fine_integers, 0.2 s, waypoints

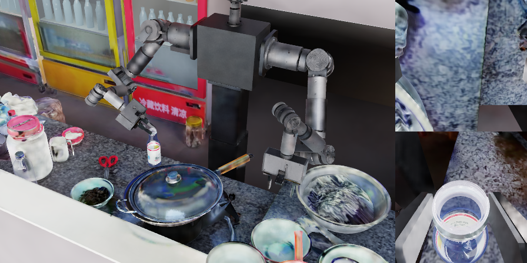R 285 -271 203, -13 80 -58, 99 17 1, 35. L 459 417 257, 2 -2 -100, 1 -100 2, 80. Camera 1718 737 1381, -73 -39 -56, -47 88 0
28516,-27092,20338,-14869,-17660,-7738,3466,45929,41729,25666,31175,133,352,8000

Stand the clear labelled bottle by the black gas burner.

28516,-27080,20332,-14880,-17640,-7714,2036,45930,41725,25674,31166,108,345,8000
